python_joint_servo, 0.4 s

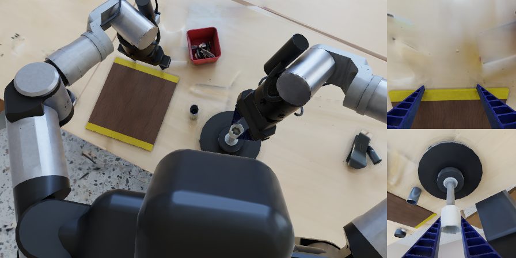R joints -107 -69 98 -112 -125 58 20, 282 -87 163, -19 28 -94, -84 -55 0, 33. L joints -76 44 -71 -60 81 71 66, 495 198 18, 12 -3 -99, -19 -98 1, 91. Camera 92 -1 983, 21 3 -98, 14 -99 0
right.servo_j([-1.863, -1.197, 1.707, -1.947, -2.185, 1.019, 0.341])
right.gripper.move(0.033)
left.servo_j([-1.320, 0.769, -1.233, -1.040, 1.412, 1.238, 1.159])
left.gripper.move(0.091)

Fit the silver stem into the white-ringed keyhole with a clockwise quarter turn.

right.gripper.move(0.000)
left.servo_j([-1.310, 0.758, -1.239, -1.024, 1.404, 1.226, 1.165])
left.gripper.move(0.090)
